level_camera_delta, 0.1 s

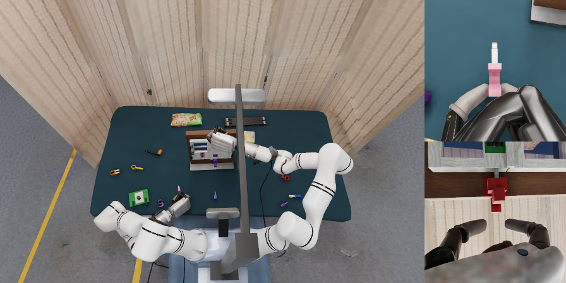R 27 892 582, -18 37 91, -98 -5 -18, 25, tips 14 95 118, 4 121 150, -8 78 94, -25 82 77, -43 76 77. L -160 1207 394, -11 76 64, 98 -4 21, 12, tips 17 97 112, 43 109 138, 34 75 79, 51 74 70, 61 80 51. Camera 1255, 0 86 51, 100 0 0

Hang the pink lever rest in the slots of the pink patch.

R520500487497505502499t500500499i500499500l500500500 L519485527494506498488
